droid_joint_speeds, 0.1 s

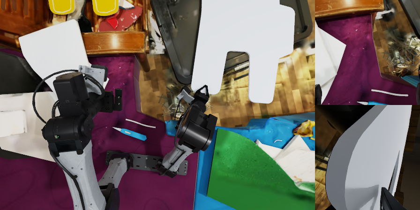R joints -21 130 26 79 -1 -91, 380 -240 -23, 85 -32 -42, 40 -15 91, 31. L joints 13 78 99 -83 6 11, 283 138 317, 48 1 -88, 1 -100 -1, 98. Camera 215 -71 916, 7 5 -100, 11 -99 -5

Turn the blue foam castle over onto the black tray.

[-0.01, 0.01, 0.00, 0.01, -0.01, 0.00, 0.68, 0.00, 0.00, 0.00, 0.00, 0.00, 0.00, 0.00]
